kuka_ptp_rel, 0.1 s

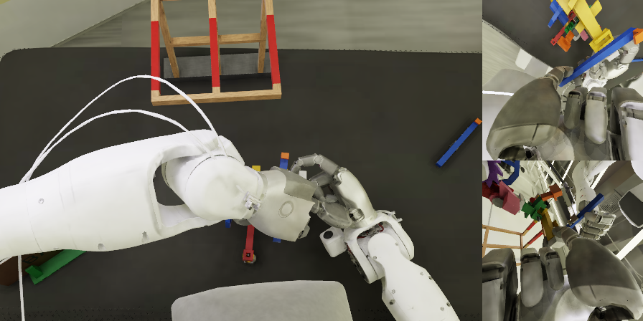R joints 11 -33 58 98 -68 -2 30, 404 -46 224, 5 96 26, -100 5 3, 14, tips -46 -80 194, -43 -100 194, -28 -73 100, -8 -77 94, 10 -85 84. L joints 115 -39 -14 113 -121 10 36, 332 -19 268, 25 -6 -97, -5 -100 5, 10, tips -44 84 189, -44 101 188, -28 77 99, -7 79 94, 11 85 83. Camera 170 35 1015, 32 1 -95, 2 -100 0

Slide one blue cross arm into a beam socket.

R: PTP_REL {A1 0.00, A2 0.00, A3 0.01, A4 0.00, A5 -0.02, A6 0.00, A7 0.05}
R: GRIP(12.2)
L: GRIP(0.0)
